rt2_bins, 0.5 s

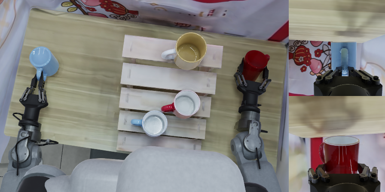R 458 -346 96, 98 -11 -17, 11 99 4, 78. L 351 395 100, 99 -2 -14, 1 100 -5, 15. Camera 108 10 1320, 16 1 -99, 8 -100 0

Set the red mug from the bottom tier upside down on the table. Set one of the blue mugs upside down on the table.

0 131 127 117 122 126 127 148 129 131 117 135 126 128 255
